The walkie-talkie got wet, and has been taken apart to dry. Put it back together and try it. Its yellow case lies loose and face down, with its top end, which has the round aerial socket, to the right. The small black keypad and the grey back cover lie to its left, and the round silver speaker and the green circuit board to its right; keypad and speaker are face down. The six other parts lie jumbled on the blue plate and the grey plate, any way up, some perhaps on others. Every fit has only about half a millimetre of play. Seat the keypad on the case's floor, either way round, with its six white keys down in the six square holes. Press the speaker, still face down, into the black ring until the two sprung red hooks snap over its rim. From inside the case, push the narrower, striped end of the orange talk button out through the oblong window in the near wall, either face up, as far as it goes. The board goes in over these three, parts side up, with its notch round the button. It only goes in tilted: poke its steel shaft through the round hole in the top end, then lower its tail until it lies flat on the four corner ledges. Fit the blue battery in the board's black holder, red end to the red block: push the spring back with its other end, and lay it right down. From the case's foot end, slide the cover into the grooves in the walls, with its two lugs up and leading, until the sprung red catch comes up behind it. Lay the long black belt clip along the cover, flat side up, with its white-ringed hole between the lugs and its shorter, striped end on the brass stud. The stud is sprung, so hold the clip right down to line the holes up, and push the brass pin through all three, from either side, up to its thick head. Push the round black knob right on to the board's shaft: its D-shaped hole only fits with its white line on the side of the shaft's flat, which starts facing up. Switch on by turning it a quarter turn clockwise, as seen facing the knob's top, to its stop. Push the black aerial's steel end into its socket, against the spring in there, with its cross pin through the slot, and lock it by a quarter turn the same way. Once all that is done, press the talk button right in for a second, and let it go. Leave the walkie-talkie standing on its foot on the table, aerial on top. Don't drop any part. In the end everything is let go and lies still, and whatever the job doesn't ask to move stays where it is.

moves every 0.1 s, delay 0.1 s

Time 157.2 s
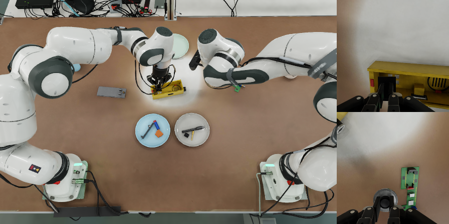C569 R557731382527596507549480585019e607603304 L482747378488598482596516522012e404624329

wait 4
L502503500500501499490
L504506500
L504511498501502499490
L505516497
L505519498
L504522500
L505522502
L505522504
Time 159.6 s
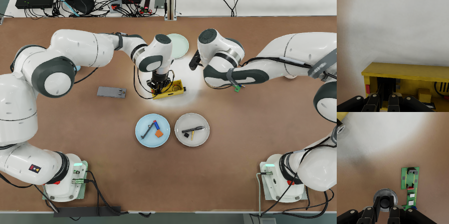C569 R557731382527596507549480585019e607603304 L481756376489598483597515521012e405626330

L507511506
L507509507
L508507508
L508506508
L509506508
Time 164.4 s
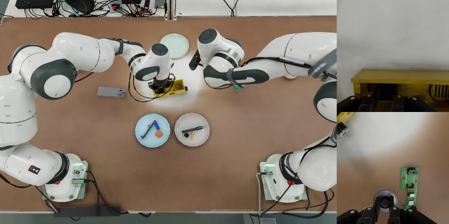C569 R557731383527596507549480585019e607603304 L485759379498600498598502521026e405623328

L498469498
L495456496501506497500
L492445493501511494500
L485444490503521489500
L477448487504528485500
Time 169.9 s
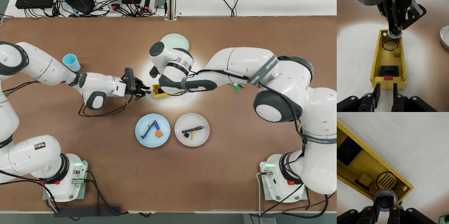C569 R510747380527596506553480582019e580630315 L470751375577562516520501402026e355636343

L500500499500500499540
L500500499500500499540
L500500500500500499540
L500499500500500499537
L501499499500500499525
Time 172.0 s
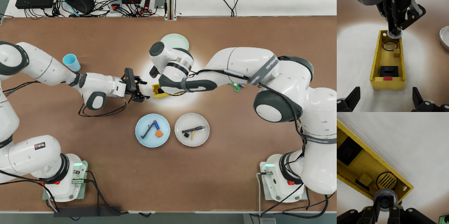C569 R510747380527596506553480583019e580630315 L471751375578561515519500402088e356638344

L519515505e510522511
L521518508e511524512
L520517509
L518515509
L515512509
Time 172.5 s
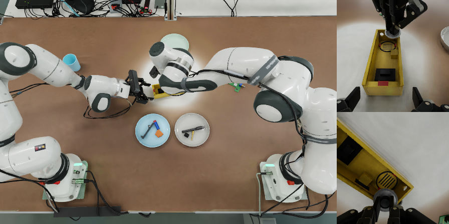C569 R510747380527596506553480583019e580630315 L476755375578560515520499402088e359642346

L513511509
L510509509
L509509508e501513504
L507509508e500512504
L507508506
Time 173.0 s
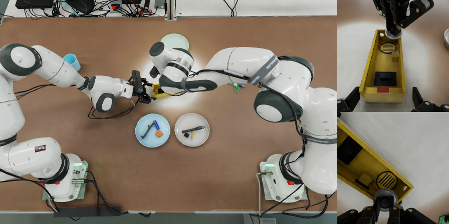C569 R510747380527596506553480583019e580630315 L479757376578560516521499402088e361645348

L506506505
L504505505
L504504505
L503504505
L503503504
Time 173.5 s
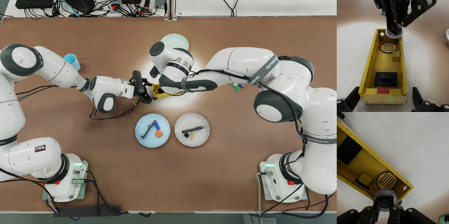C569 R510747380527596506553480583019e581630315 L480758377578560517521500402088e361647348

L502503502
L501502501
hold
hold
hold
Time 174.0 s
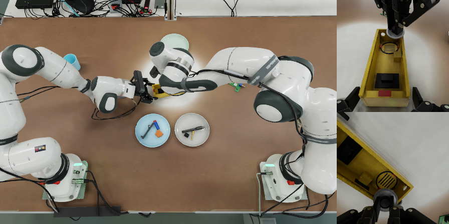C569 R510747380527596506553480583019e581630315 L481758377579560517521500402088e361648349

L499500500500501501460
L499499499500501501460
L499499500500500501460
L498499500500500500460
L498499500500500500460
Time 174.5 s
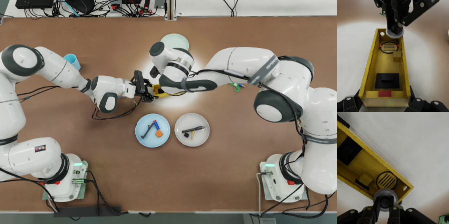C569 R510747380527596506553480583019e581630315 L481759377578560516520500402071e361648349

L498499500500500500460
L498499500
L498499500
L498499499
hold
L499499498
L500499498
L500501498
L500504498
L500506498
L500509498
L500509498
L500509498
L500509498
L500509498
L500509498
L500509498
L500509498
L500509498
R500499501 L500509498
R500497502 L500509498
R499496506500499499490 L500509498
R498495510 L500509498
R498496513 L500509498
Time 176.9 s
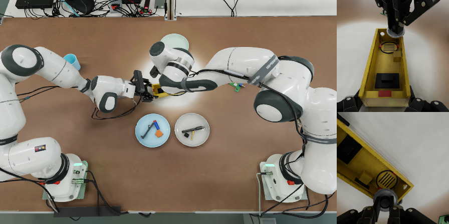C569 R510747381527596506552480583019e581630315 L481759378578560517520500402071e361648349

R497497515 L500509498
R497500513 L500509498
R497503510 L500509498
R497505508 L500509498
R497505506 L500509498
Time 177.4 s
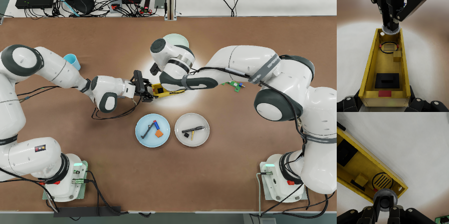C569 R510746383526596506552480583019e581630316 L481759378578560517520500402071e361648349

R497504506 L500509498
R497503506 L500509498
R497503506 L500509498
R496502506 L500509498
R495501506 L500509498
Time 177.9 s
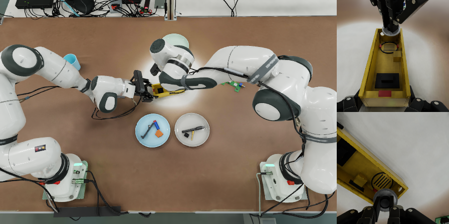C569 R511747384528596505552480583019e580632317 L481759378578560517520500402071e361648349

R496499504 L500509498
R497497502 L500509498
R499497500 L500509498
R500497499 L500509498
R501498499 L500509498
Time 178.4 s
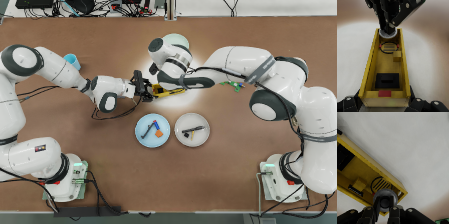C569 R509747385528596505552480583019e579634317 L481759378578560517520500402071e361648349

R502499500 L500509498
R503499501 L500509498
R503499501 L500509498
R503499500 L500509498
R502499500 L500509498
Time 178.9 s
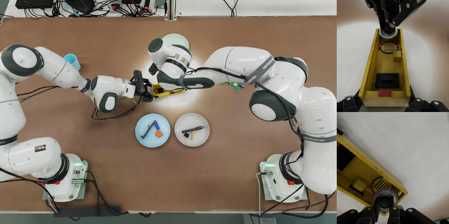C569 R509747385528596506552480583019e579634317 L481759378578560517520500402071e361648349

R502499499 L500509498
R502499499 L500509498
R502499499 L500509498
R502499499 L500509498
R502499499 L500509498
R502499499 L500509498
R502499499 L500509498
R502499500 L500509498
L500509498
L500509498
L500509498
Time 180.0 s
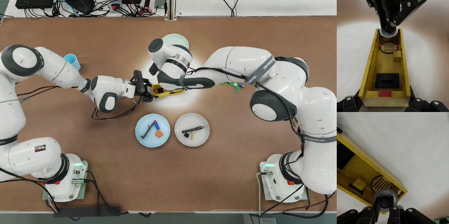C569 R510747384528596506552480583019e579633317 L481759378578560517520500402071e361648349

L500509498
L500509498
L500509498
R498504502 L500509498
R497507503 L500509498
R497512503 L500509498
R497516503 L500509498
R496521503 L500509498
R496524503 L500509498
R495523503 L500509498
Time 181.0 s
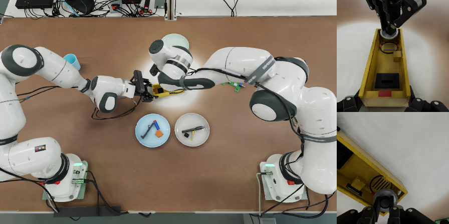C569 R510750384528596506551480583019e579634317 L481759378578560517520500402071e361648349

R495522503 L500509498
R496518503 L500509498
R496515503 L500509498
R496513503 L500509498
R496511502 L500509498
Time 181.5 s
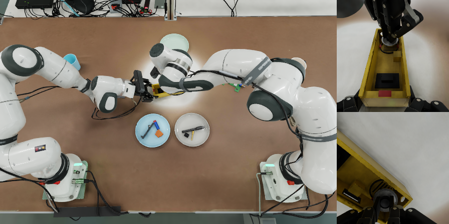C569 R511754384528596506551480584019e578636318 L481759378578560517520500402071e361648349

R496511502 L500509498
R496510502 L500509498
R496510502 L500509498
R496510502 L500509498
R495510502 L500509498
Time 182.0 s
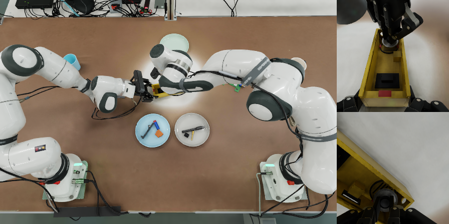C569 R511755384528596506551480584019e578636318 L481759378578560517520500402071e361648349

R495509502 L500509498
R494509502 L500509498
R494509502 L500509498
R493508502 L500509498
R493508503 L500509498
R492508503 L500509498
R492508503 L500509498
R491508503 L500509498
R491508503 L500509498
R491508504 L500509498
R492508504 L500509498
R492508505 L500509498
R492508505 L500509498
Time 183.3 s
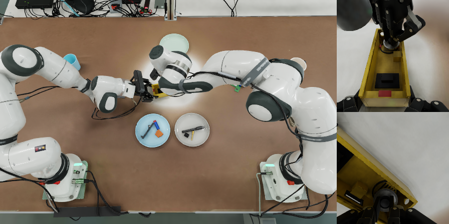C569 R510756383528596506550480584019e578637318 L481759378578560517520500402071e361648349

R492508505 L500509498
R492507505 L500509498
R493505504 L500509498
R496503503 L500509498
R499503500 L500509498
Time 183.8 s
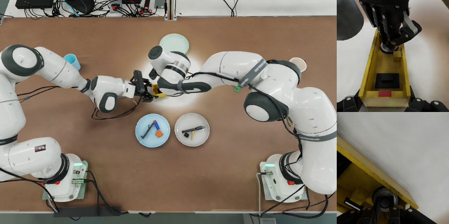C569 R509757385528596506552479583019e577639318 L481759378578560517520500402071e361648349

L500509498
L500509498
L500509498
R502501500 L500509498
R505500500 L500509498
R505502500499499502490 L500509498
R506503500499499504490 L500509498
R506504499498499506490 L500509498
R506505499498499508490 L500509498
R507506499497499510490 L500509498
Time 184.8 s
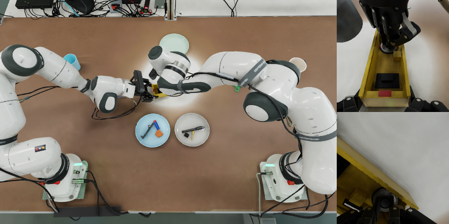C569 R508758385527596507552480583019e577638319 L481759378578560517521501402071e361648349

R507507498497499511490 L500509497
R508508497496499511490 L500509497
R508509496496499511490 L501509497
R509509496495499511490 L501509496
R509510496495498511490 L501509496
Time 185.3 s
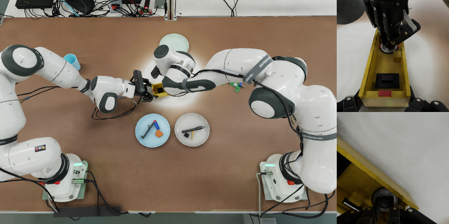C569 R509758385519598506554484583019e581635320 L480759378579560517521501402071e360648349

R509511495495498511490 L501509497
R510512495495498511490 L501509496
R510513495495498511490 L501509496
R511513494495498511490 L501509496
R508513494495498511490 L501509496
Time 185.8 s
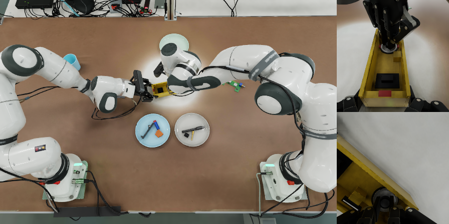C569 R509758385510599504555491583019e584632321 L480759378579559517521501402071e360648349

R505513493495498510490 L501509496
R507517491496499508490 L501509496
R509521489497499506490 L501509496
R511525487497499505490 L501509496
R513528485497499505490 L501509496
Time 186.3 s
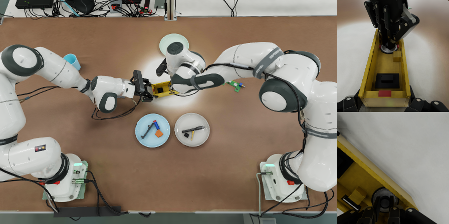C569 R509759385505600504555495583019e587630322 L480759378579559517521501402071e360648349

R513528485496499504490 L501509496
R515531484496499503490 L501509496
R516534482496499502490 L501509496
R517536481495499502490 L501509496
R519538480495499502490 L501509496
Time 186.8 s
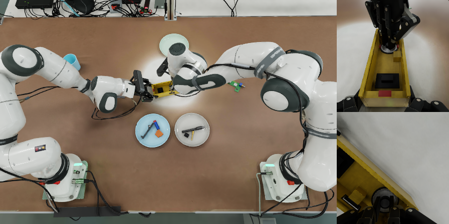C569 R509759385502600505555495583019e588629322 L480759378579559517521501402071e360648349

R520541479495499502490 L501509496
R521543478495499501490 L501509496
R522544477495499501490 L501509496
R522544477494499500490 L501509496
R522544477494499500490 L501509496
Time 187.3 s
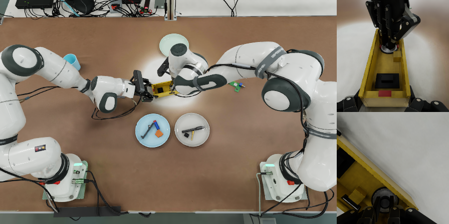C569 R509759385501600505555495583019e588628322 L480759378579559517521501402071e360648349

R522544477494499500490 L501509496
R522544477494499500490 L501509496
R522544477494499500490 L501509496
R522544477494499500490 L501509496
R522544477494499500490 L501509496
R522544477494499499490 L501509496
R513526487496499500514 L501509496
R504507496499500500506 L501509496
R502503498499500500506 L501509496
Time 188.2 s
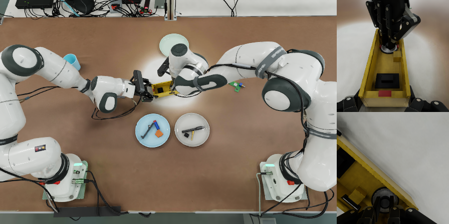C569 R509759385501600506555495583022e588628322 L480759378579559517521501402071e360648349

R500499500 L501509496
R499494498 L501509496
R502490500 L501509496
R504480499 L501509496
R505470496 L501509496
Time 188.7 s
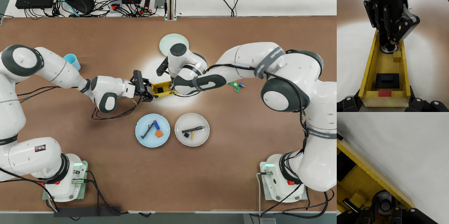C569 R507758386500600506555495583025e588628321 L480759378579559517521501402071e360648349

R505462485499501500500 L501509496
R503455475 L501509496
R499457454501503503500 L501509496
R499463434501504504500 L501509496
R500474413501505505500 L501509496
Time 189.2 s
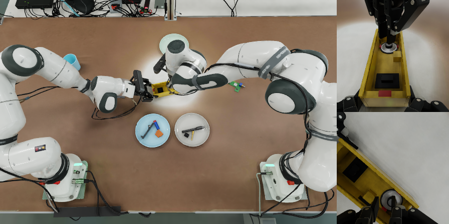C569 R502748381498600509557494582025e588623316 L480759378579559517521501402071e360648349

R501481402501505506500 L501509496
R503485398502506506500 L501509496
R505486399502506506500 L501509496
R506486403503506506500 L501509496
R506485407504506506500 L501509496
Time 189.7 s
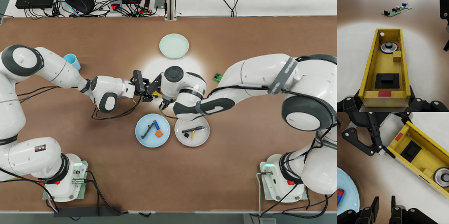C569 R493745346490599511563498578025e588613302 L480759378579559517521501402071e360648349

R506486411504506506500 L501509496
R507487415504506506500 L501509496
R509490430504505505500 L501509496
R510493444503504504500 L501509496
R513495466503503503500 L501509496
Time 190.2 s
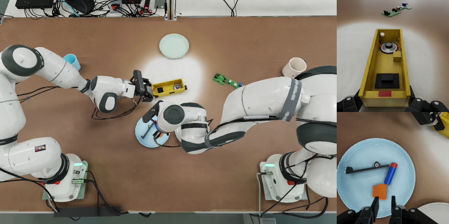C569 R486744313483597516567500574025e588608290 L480759378579559517521501402071e360648349

R515497483502502502500 L501509496
R517496496 L501509496
R518495502 L501509496
R518494503 L501509496
R518494502 L501509496
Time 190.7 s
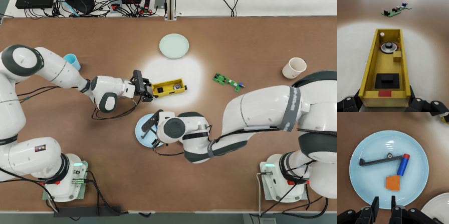C569 R486745309482597517568500573025e587607287 L480759378579559517521501402071e360648349

R518494500 L501509496
R516496498 L501509496
R513498498 L501509496
R508500498 L501509496
R503502499 L501509496
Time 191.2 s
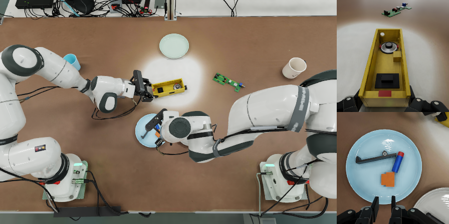C569 R490743308482597518569500573025e590605286 L480759378579559517521501402071e360648349

R499503500 L501509496
R497503501 L501509496
R496502501 L501509496
R496502501 L501509496
R496502501 L501509496
R496502501 L501509496
R496502501 L501509496
R496502501 L501509496
R496502501 L501509496
R496503501 L501509496
R497503501 L501509496
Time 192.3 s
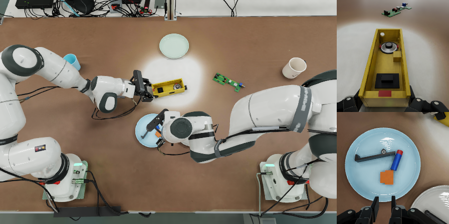C569 R490743308482597518569500573025e591605286 L480759378579559517521501402071e360648349

R498502501 L501509496
L501509496
L501509496
L501509496
R501499499 L501509496
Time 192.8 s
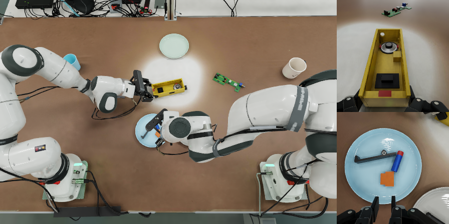C569 R490744309482597518569500572025e589606287 L480759378579559517521501402071e360648349

R501499499 L501509496
R496502504496501496521 L501509496
R490505510492501492521 L501509496
R482512517487502486521 L501509496
R473518522482502482510 L501509496
R474522515484501486500 L501509496
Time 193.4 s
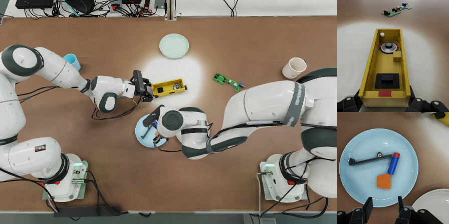C569 R488744314493599511571497570046e587609290 L480759378579559517521501402071e360648349

R477524506487500491500 L501509496
R484525495491500496500 L501509496
R491522488493499497500 L501509496
R496517485494499498500 L501509496
R498513487495499499500 L501509496
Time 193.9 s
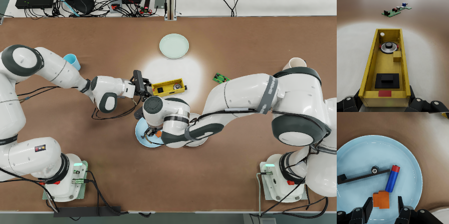C569 R482753319500600504572498570046e579619298 L480759378579559517521501402071e360648349

R499510489496499499500 L501509496
R498510490496499499500 L501509496
R498509490496499500500 L501509496
R497508491497499500500 L501509496
R498507491497499500500 L501509496
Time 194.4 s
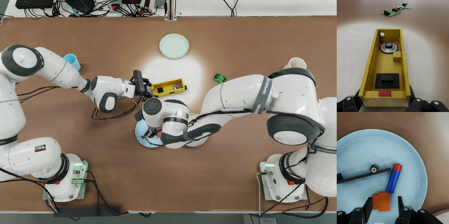C569 R483757318501600503572498570046e577621299 L480759378579559517521501402071e360648349

R498506491497499500500 L501509496
R498505492497499500500 L501509496
R498504492497499500500 L501509496
R498503493 L501509496
R498503493 L501509496
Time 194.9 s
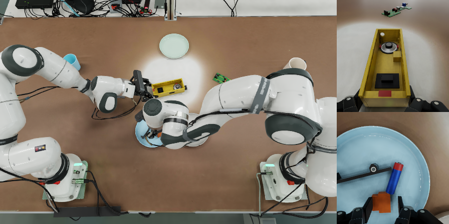C569 R483758318501600502572498570046e577622299 L480759378579559517521501402071e360648349

R498503493 L501509496
R498503493 L501509496
R498503493 L501509496
R498503493 L501509496
R498503493 L501509496
